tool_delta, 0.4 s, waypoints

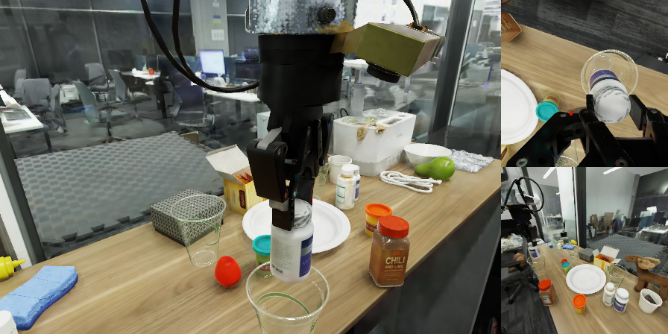R 40 164 295, -2 100 3, -54 1 -84, 39. Camera 368, -1 37 93, 100 4 0

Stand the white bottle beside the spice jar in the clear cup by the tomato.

R504512561499503500461
